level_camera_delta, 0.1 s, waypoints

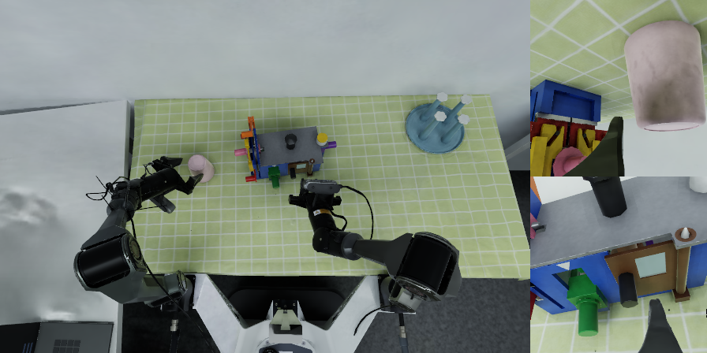R 77 901 292, -14 55 83, 97 22 2, 33. L -282 905 343, 43 70 57, -79 -1 61, 78. Camera 999, -5 94 33, 100 6 0

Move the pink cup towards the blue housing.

R507505497498501499499 L500500500499499500501
